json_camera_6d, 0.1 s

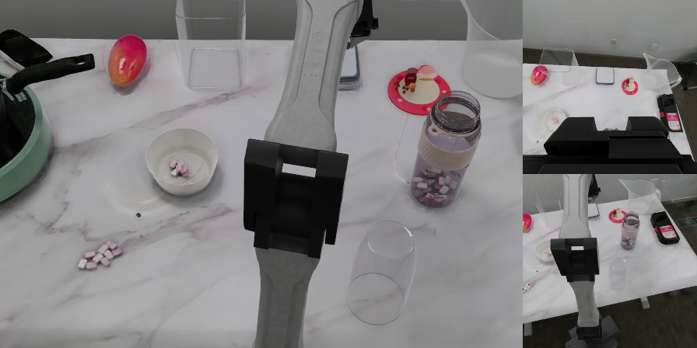R 110 -175 967, 13 -1 99, 99 -7 -13, 13. Camera 941, 0 -62 -79
{"arm": {"position": [0.110, -0.175, 0.967], "rotation": [-0.070, -0.998, 0.003, 0.989, -0.070, -0.129], "gripper": 0.013}}

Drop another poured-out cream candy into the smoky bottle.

{"arm": {"position": [0.195, -0.159, 0.935], "rotation": [0.171, -0.980, -0.102, 0.944, 0.193, -0.269], "gripper": 0.000}}
